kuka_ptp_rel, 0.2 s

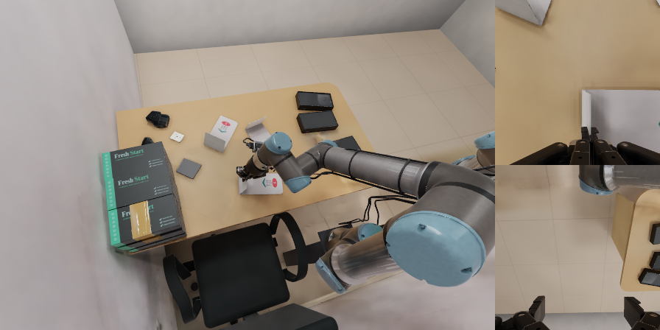R joints 1 -131 77 -37 -61 -88, 262 -358 578, 49 0 -87, 0 100 0, 88. L joints 111 -83 129 -144 -78 -146, 359 646 67, 5 24 -97, -19 -95 -24, 3. Camera 30 834 949, 39 -22 -89, -25 -96 12

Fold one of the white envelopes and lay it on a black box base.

L: PTP_REL {A1 -1.09, A2 -4.79, A3 -1.37, A4 6.46, A5 0.15, A6 -1.10}
L: GRIP(0.0)
